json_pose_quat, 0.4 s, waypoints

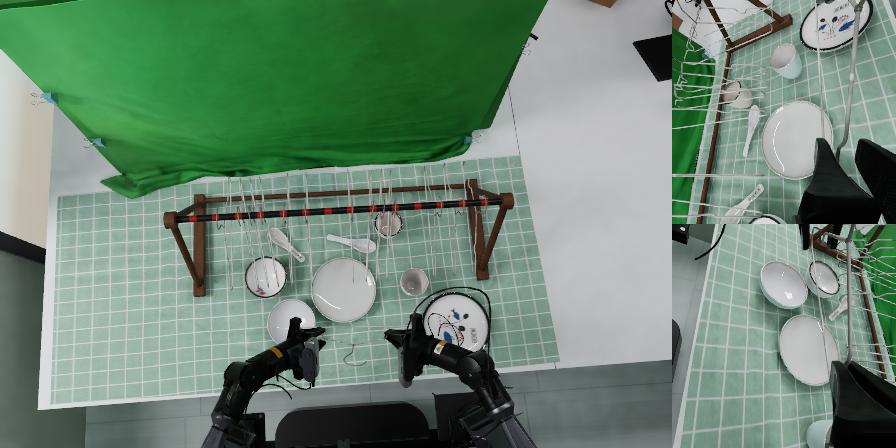R 216 -90 230, 37 68 -64, 87 0 50, 2. L 223 76 215, 34 -69 -64, -88 1 -48, 25. Camera 165 41 1524, 24 -2 -97, -7 -100 0
{"right": {"position": [0.216, -0.090, 0.230], "rotation": [0.080, -0.571, -0.702, -0.419], "gripper": 0.002}, "left": {"position": [0.223, 0.076, 0.215], "rotation": [0.090, 0.567, -0.706, 0.414], "gripper": 0.025}}

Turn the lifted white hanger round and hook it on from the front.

{"right": {"rotation": [0.080, -0.571, -0.702, -0.418], "gripper": 0.000}, "left": {"position": [0.227, 0.074, 0.213], "rotation": [0.086, 0.567, -0.705, 0.416], "gripper": 0.022}}
